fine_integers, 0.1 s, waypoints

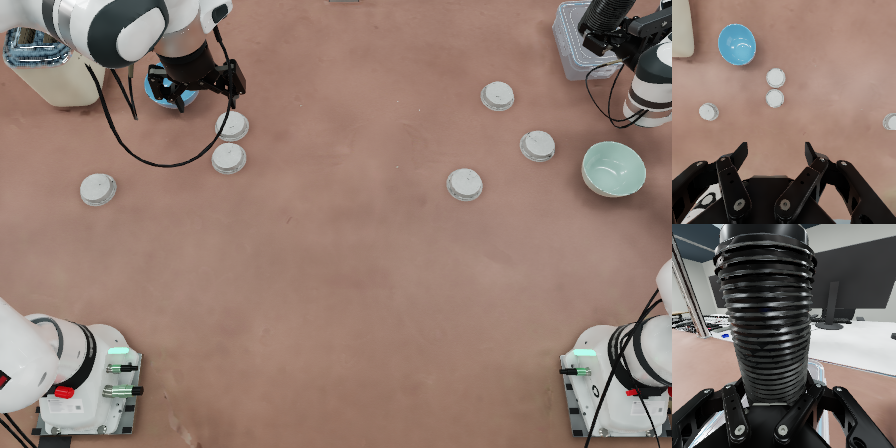R 800 -610 98, 88 39 -26, 40 -91 -1, 84. L 410 253 304, 0 0 -100, 7 -100 0, 88. Camera -97 15 1034, 36 1 -93, 0 -100 -1
79955,-61027,9821,-22634,-4706,-17258,8429,40996,25291,30423,31379,1057,-33,8839

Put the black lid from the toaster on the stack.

79805,-61038,9419,-22651,-4653,-17285,8880,40986,25328,30416,31370,852,-29,8856
